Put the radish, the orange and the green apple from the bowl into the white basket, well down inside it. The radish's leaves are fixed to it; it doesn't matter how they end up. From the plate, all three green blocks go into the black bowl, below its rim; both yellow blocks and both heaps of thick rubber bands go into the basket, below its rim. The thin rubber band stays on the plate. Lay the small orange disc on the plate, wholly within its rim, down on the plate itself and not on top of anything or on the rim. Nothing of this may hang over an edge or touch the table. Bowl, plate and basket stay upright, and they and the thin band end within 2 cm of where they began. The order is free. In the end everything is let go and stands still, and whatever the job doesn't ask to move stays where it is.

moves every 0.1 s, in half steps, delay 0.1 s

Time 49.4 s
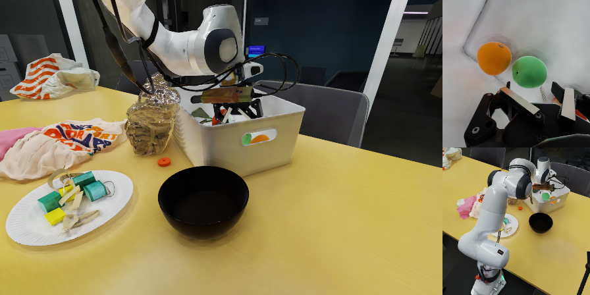C528 R516570412521597514408515537085e439469310

R509520516504492496500
R507520514502492496500
R505516510
R502508506
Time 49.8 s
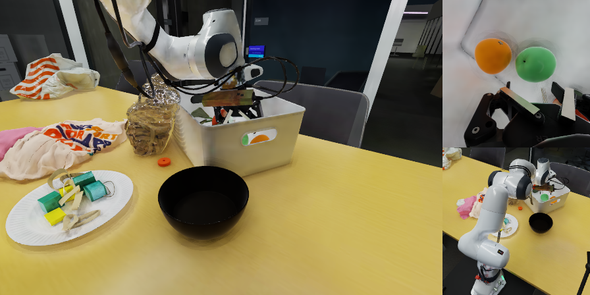C528 R517573413523596516407516534085e439470311

R502500504
R502496504
R502496504
hold
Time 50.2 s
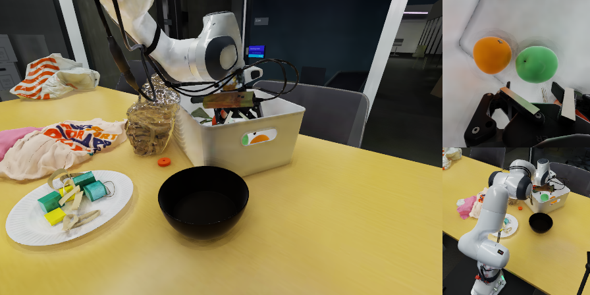C528 R517573414523596516407516534085e440470311

hold
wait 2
R500472500
R500442500
R492414492
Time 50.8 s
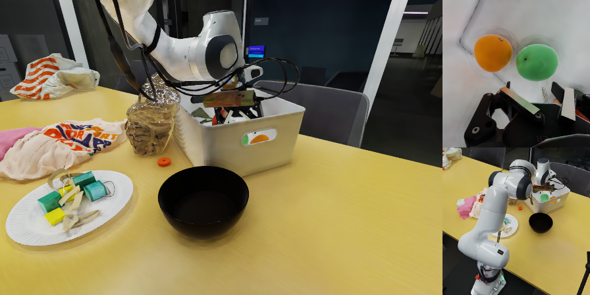C528 R518569416524596518407517533085e439469310

R483396479496500504500
R457382454489492511500
R436378433483486517500
R415378417479482523495
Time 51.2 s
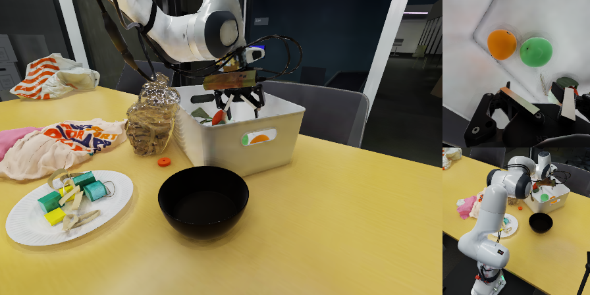C528 R516556414522596515406516530085e437464307

R403384407479480525495
R390394400479478527494
R382402394478476529500
R374416389479476527495
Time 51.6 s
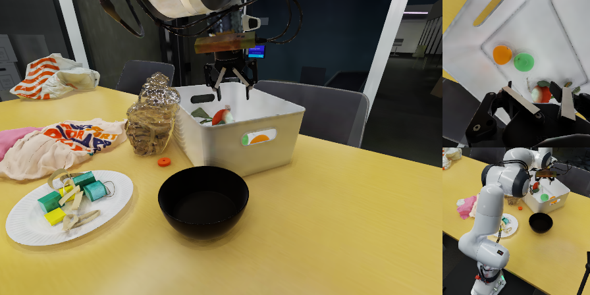C528 R505539403511599507402510518077e433455299

R369424387483476525500
R361448386489476519500
R353466382495476512500
R345494380496478508500
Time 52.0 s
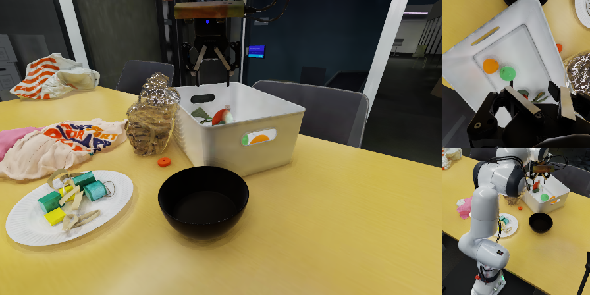C528 R490529392503600501400503505075e426446289

R339514379498480506500
R339530387500480504494
R342542393502478504494
R346550398504478504493
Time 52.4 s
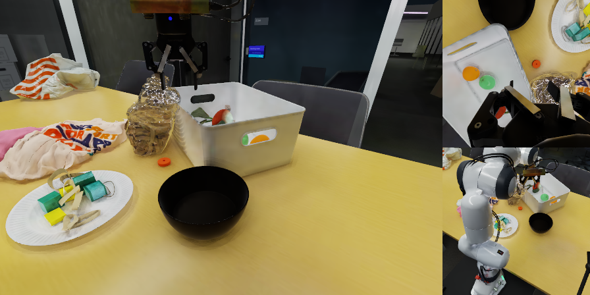C528 R466532379501600498400501491068e416438275

R348554402504480504500
R351556406504480502495
R353556408504482502500
R355556410504482502500
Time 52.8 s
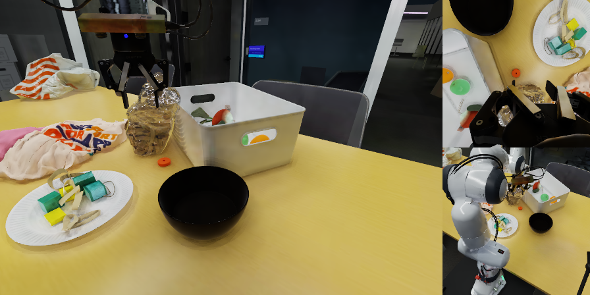C528 R448540371501600498402501481063e409435265

R357554410504484504500
R359554410504484502500
R363554412506484502500
R365554411506486502494
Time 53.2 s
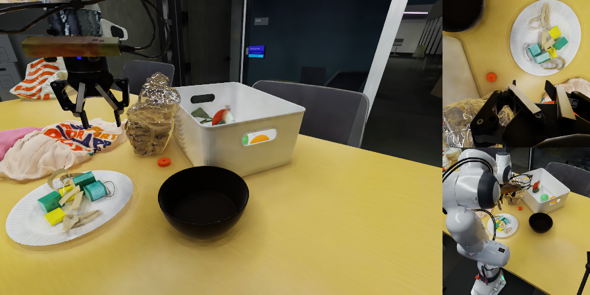C528 R425549361501600498405500468063e403434256

R367554413504486502494
R400560427504492502494
R433566442
R468550458504504502500
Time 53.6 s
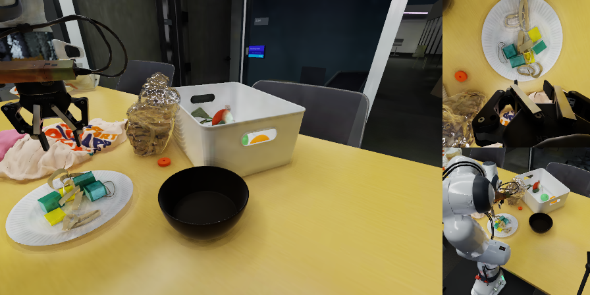C528 R410557354501600499408500460057e400434251

R486532469502508502500
R493514476502510502500
R493508482502510502500
R493506482502510502500
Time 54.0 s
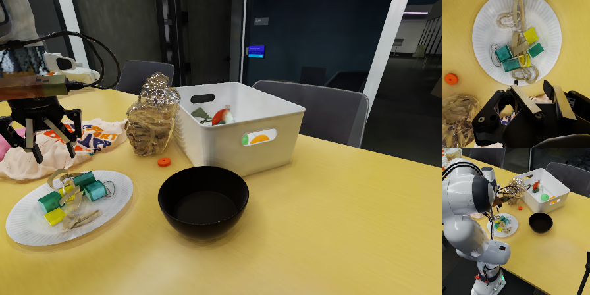C528 R410560352501600499409501459057e400434251

R493506482502510502500
R493506482502510502500
R493506482502510502500
R493506480502510502500
R493506480502510502500
R493504482500506502500
R493502484502506502500
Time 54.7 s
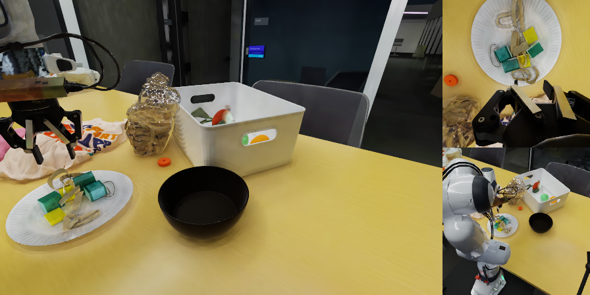C528 R409561352501600500408501461057e400434251

R493500486
R493500486
R493500484
R493500484
R493500484
R493498486
R493498486
R495498486
R497498488
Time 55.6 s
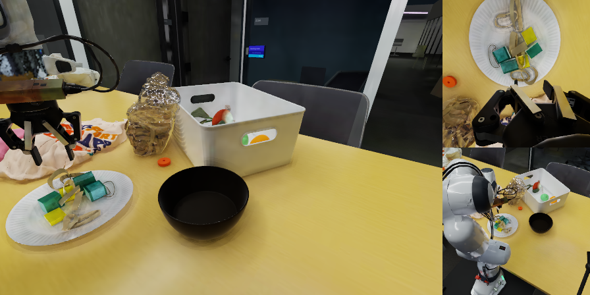C528 R409561352500600500408500462057e400434250

R497498490
R497498490
R497498490
R497498490
R495526490500502500500
R493552490500500500500
R493566490
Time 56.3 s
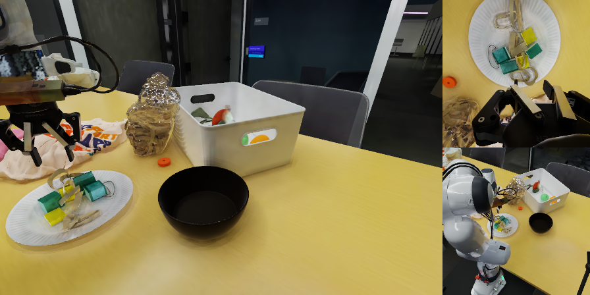C528 R409564351500600501408501461057e400434252

R494570494
R496562496
R498554500
R500536500
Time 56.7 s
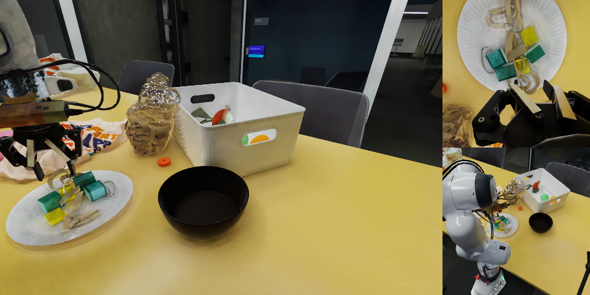C528 R408572350500600501408500461057e401434256

R500524500
R500514500
R502508500
R502506500
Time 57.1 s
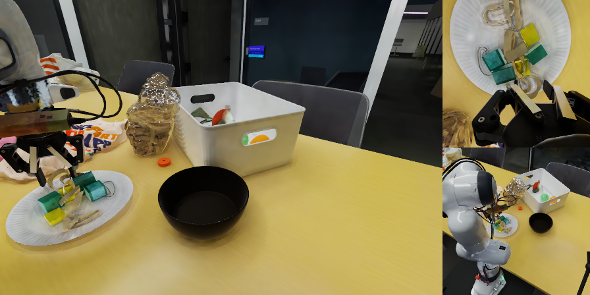C528 R408574350499600501408500461057e402434259

R502506500
R502506500
R502506500
R502506500
R502506500
R502504502
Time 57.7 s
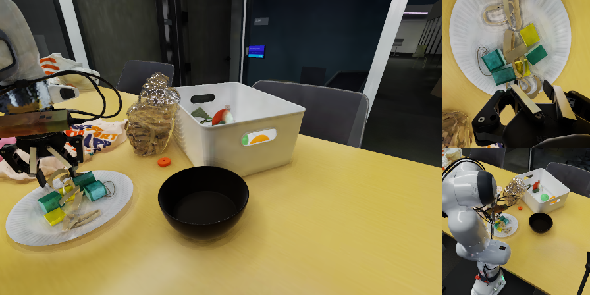C528 R408574350500600500408500462057e402434259

hold
hold
hold
hold
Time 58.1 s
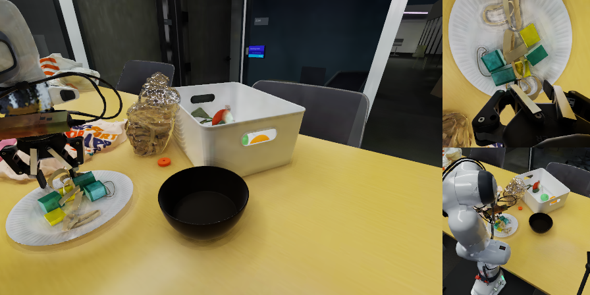C528 R408575350500600500408500462057e402434260

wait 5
R500498500500500500460
R500500500500500500460
R500500498500500500460
R500500498500500500460
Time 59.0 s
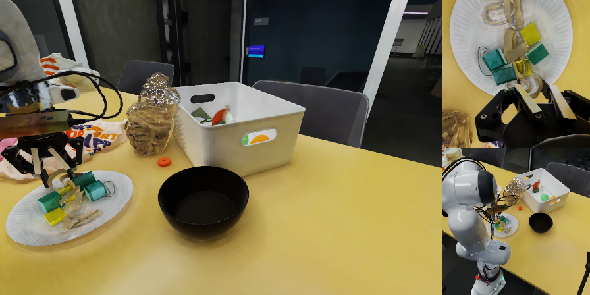C528 R408574350500600500408500462045e402434260

R500500498500500500460
R500500498500500500460
R500500498500500500460
hold
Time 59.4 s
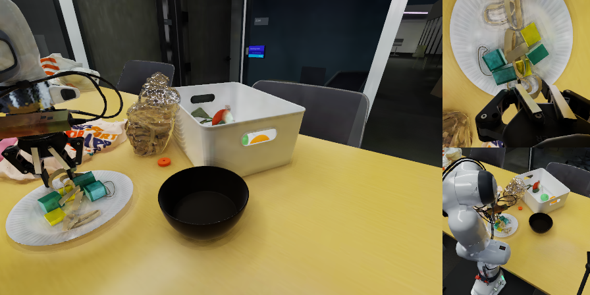C528 R408574350500600501408501462044e402434259

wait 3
R500482496
R500466492
R500442492
R499420488
R497402488
R497394488
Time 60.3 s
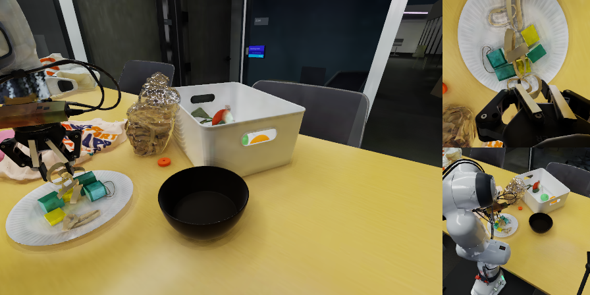C528 R409567350502600501408502462044e400434254

R495418488
R493448486
R491474486498500506490
R491488486496500506490
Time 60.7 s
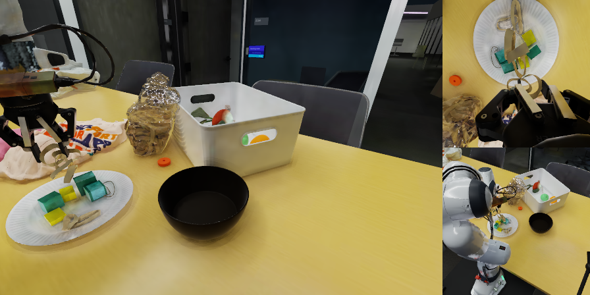C528 R409558351503600502408504462044e398435246

R491494486496500506490
R491494488496498506490
R489494489496498506490
R489494489496498506490
R489494489496498506490
R489494489496498506490
R489494489496498506490
R492492492498498506490
